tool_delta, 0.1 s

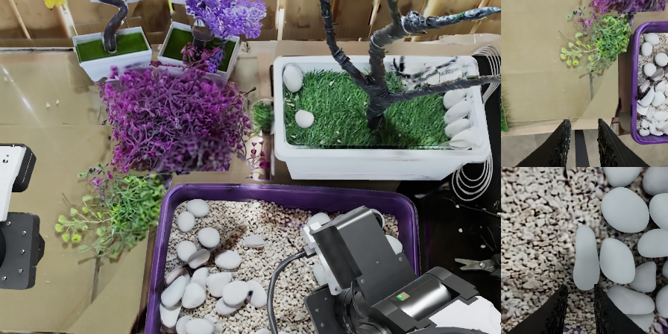R 102 734 195, -15 94 30, 92 2 39, 25. L -227 591 216, 13 93 36, 99 -10 -9, 26. Camera 762, 0 89 46, 100 0 0

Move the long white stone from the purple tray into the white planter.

R517502511497499499499 L500500500500500500501
